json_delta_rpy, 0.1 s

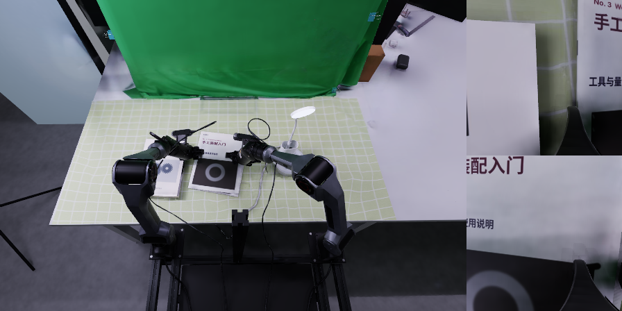R 332 27 26, 26 19 -95, -4 -98 -21, 30. L 353 218 35, 33 -35 -88, -9 -94 34, 39. Camera -166 41 983, 48 1 -88, 2 -100 0

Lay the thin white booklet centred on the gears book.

{"right": {"grip": 0.30}}
